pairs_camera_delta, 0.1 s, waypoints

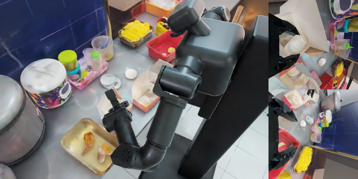R 234 -394 1385, -83 29 48, 9 -79 61, 103. L -98 107 1265, -10 -5 99, 88 -46 7, 78. Camera 1132, 0 -63 -78

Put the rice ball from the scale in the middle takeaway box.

L: position x=+0 y=+11 z=+24 rotation rx=+0.1 ry=-0.1 rz=+0.2 grip=-4
